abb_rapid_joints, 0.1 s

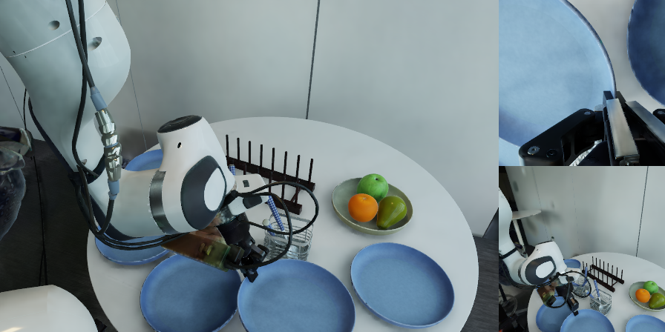R joints 50 24 -48 -152 -8 171 23, 426 -65 102, 5 -31 -95, 19 94 -30, 5. Camera 10 -251 710, 73 33 -60, 41 -91 0
MoveAbsJ [50.1,23.9,-48.3,-152.2,-7.9,170.7,22.8], vmax, fine, tool0;
g_MoveTo 5.2;

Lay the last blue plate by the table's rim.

MoveAbsJ [41.6,32.1,-40.6,-149.5,-3.3,179.6,26.6], vmax, fine, tool0;
g_MoveTo 0.0;
